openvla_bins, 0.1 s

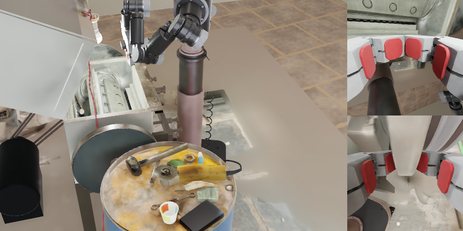R -312 -276 2801, -66 69 31, -25 -59 77, 25. L -233 -294 2368, -2 53 85, -27 -82 51, 0. Base. Head 24 60. Camera 1378, 0 -79 -61

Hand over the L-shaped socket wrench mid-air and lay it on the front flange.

129 126 127 128 129 128 83 128 128 128 128 128 128 0 128 128 128 128 128
